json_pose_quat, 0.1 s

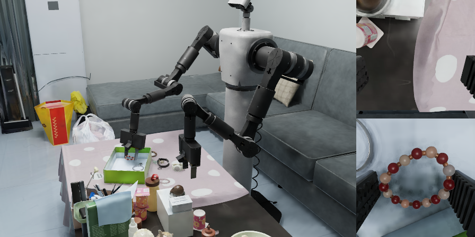R 624 -77 45, 16 8 -98, 67 -74 5, 57. L 483 432 191, -1 -2 -100, 2 -100 2, 80. Camera 984 1680 916, -32 -88 -34, -94 34 0
{"right": {"position": [0.624, -0.077, 0.045], "rotation": [0.010, -0.930, -0.357, -0.090], "gripper": 0.057}, "left": {"position": [0.483, 0.432, 0.191], "rotation": [0.008, 1.000, 0.011, -0.004], "gripper": 0.080}}

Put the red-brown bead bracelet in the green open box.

{"right": {"position": [0.622, -0.075, 0.036], "rotation": [0.012, -0.928, -0.363, -0.089], "gripper": 0.043}, "left": {"rotation": [0.008, 1.000, 0.012, -0.004]}}
